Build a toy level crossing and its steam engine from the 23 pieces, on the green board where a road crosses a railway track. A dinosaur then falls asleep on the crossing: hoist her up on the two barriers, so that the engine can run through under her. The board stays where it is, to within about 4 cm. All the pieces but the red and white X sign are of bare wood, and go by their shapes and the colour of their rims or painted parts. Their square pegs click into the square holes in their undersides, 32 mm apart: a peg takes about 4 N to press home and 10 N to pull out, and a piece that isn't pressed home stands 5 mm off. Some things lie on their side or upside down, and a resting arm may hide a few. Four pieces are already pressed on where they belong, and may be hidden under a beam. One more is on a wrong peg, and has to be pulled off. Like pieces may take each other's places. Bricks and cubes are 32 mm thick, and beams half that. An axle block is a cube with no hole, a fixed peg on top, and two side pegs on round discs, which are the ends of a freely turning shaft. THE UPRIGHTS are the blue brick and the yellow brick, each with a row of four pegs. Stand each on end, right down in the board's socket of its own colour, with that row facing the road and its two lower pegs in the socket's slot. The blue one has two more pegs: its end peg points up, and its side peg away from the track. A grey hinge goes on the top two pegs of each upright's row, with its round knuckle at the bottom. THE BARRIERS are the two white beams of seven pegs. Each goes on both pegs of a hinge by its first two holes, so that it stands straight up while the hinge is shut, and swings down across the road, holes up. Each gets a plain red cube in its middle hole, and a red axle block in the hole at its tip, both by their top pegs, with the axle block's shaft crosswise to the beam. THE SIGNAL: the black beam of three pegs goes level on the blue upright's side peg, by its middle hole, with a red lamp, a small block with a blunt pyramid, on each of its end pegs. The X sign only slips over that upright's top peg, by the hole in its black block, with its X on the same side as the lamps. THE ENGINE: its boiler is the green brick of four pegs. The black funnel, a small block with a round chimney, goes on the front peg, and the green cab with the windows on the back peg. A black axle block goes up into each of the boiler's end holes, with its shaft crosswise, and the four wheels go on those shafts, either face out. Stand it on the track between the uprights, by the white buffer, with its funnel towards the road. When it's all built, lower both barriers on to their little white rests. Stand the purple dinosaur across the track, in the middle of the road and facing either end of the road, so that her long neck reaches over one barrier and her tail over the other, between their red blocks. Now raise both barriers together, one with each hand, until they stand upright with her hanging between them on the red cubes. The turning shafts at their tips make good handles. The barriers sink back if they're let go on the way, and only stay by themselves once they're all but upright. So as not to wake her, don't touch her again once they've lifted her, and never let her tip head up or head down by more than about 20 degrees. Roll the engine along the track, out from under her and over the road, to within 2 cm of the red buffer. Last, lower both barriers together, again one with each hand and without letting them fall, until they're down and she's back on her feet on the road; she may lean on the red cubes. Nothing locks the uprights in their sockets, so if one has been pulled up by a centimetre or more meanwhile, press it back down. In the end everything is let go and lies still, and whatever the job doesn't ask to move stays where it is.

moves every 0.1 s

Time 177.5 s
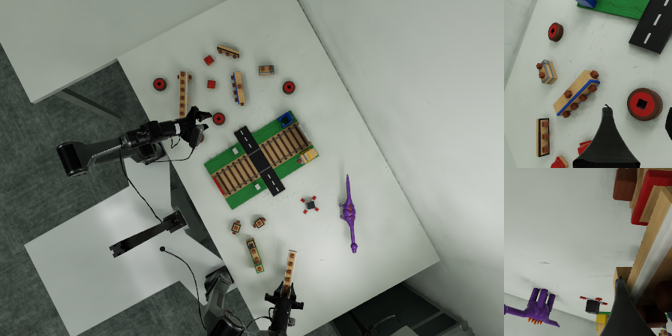C588 R534819147524578558403518517031 L457800305570564530469566432047

R502504500
R504504501
R504504501
R505503502
R505503502
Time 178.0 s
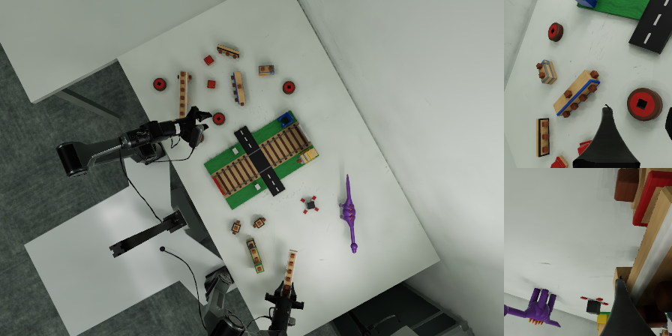C588 R535820148524578558403518517031 L457800305570564530469566432047

R506503502
R505503502
R505504501
R503505500498501502490
R503506500497501503490
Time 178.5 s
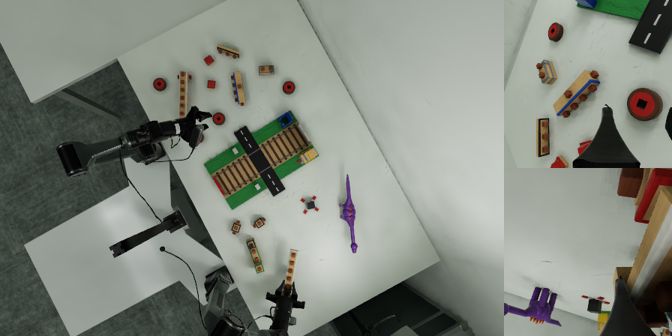C588 R536819148524578558403518517031 L457800305570564530469566432047

R502507499496501504490
R501508498495500505490
R500509498495500505490
R500509498495500505490
R500509498495500505490
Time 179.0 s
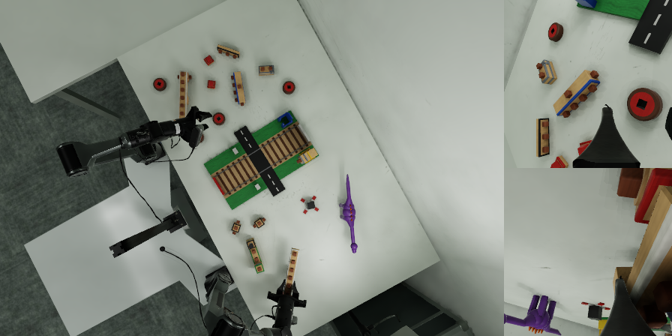C588 R536820149521581555402514517031 L457800305570564530469566432047

R500509498495500505490
R500509498495500506490
R500509498496500506490
R500509497495500506490
R500510497495500506490
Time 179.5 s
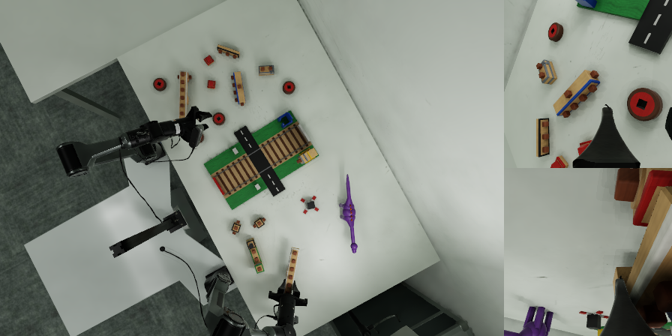C588 R536821148516585551402508517031 L457800305570564530469566432047

R500510498495500506490
R500510498495500506490
R500510498495500506490
R499511499495500507490
R500510499496500505490
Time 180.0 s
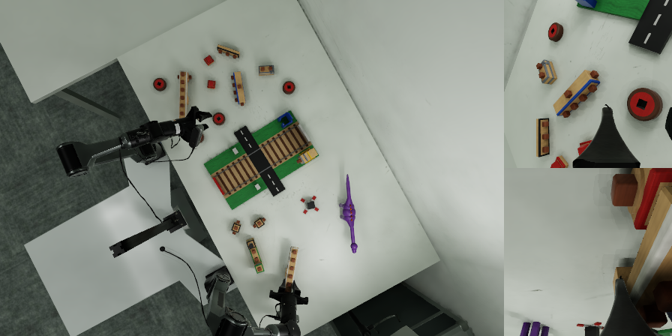C588 R535823149509588546401501516031 L457800305570564530469566432047

R500508499498500503490
R502503497
R502502497
R502502497
R502502498
R501501498
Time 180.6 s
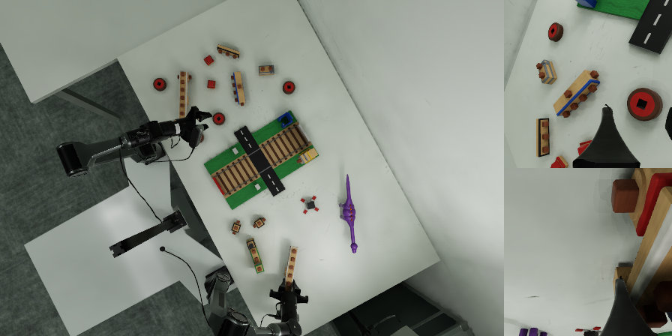C588 R536824149507589546401500516031 L457800305570564530469566432047

R501501498
R501501498
R501501498
hold
R500501500
R500501501
R500501501500500500519
R500501501500500500519
R499501501500500500516
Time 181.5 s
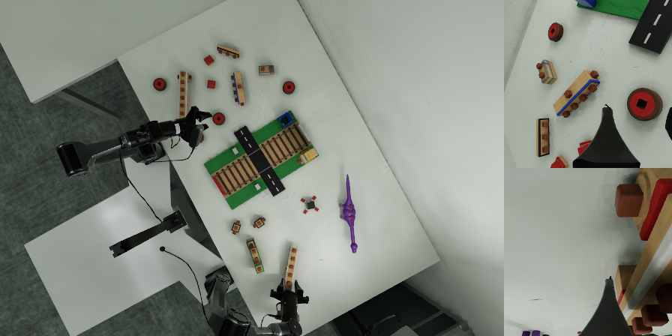C588 R536824148508589545401500517048 L457800305570564530469566432047

R498500502
R498499502
R498499502
R498499502
R496498492498500501500
R495496483496500501500
R495496484496500501500
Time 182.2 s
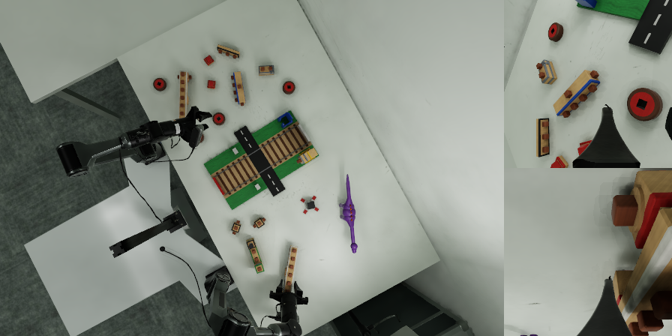C588 R535825146507590543401500516049 L457800305570564530469566432047

R497495482496500501500
R498494483496501501500
R498494482496501501500
R498494485496501500500
R499495487497501500500
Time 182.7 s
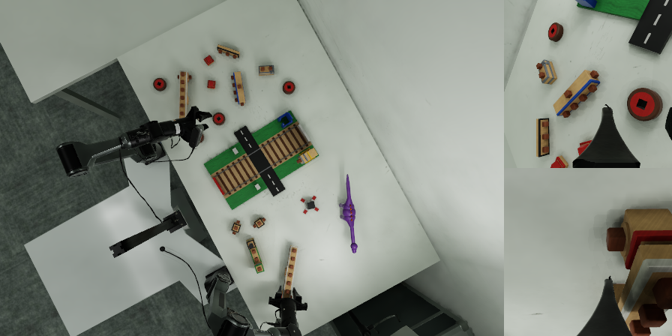C588 R534824140505592538401500515049 L457800305570564530469566432047

R499495488
R499495488497501500500
R499495489
R499495489497501500500
R500495492
